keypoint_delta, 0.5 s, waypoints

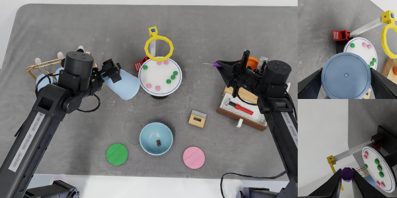R 209 743 413, -66 32 68, -2 90 -45, 13. L -135 689 356, 32 72 61, 83 -52 18, 61. Camera 976, -2 93 37, 100 2 0

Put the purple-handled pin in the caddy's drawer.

R567487432554601481550567479 L541493450530470475619449490
